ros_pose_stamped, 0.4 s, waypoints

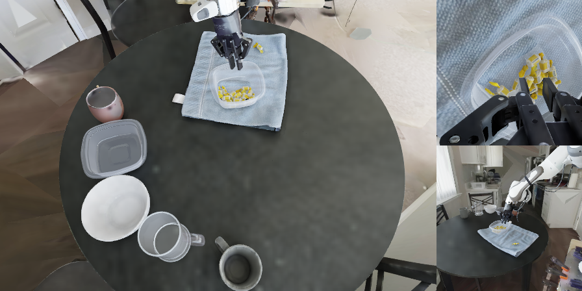R 642 -70 101, 22 24 -94, 45 83 32, 23. Camera 1220 -106 676, -45 -1 -89, -4 100 0
pose: {position: {x: 0.6424, y: -0.0697, z: 0.1012}, orientation: {x: 0.250, y: 0.954, z: 0.148, w: 0.077}}
gripper: {position: 0.0229}

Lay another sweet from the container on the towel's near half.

pose: {position: {x: 0.6974, y: -0.0873, z: 0.0957}, orientation: {x: 0.350, y: 0.917, z: 0.178, w: 0.068}}
gripper: {position: 0.0231}
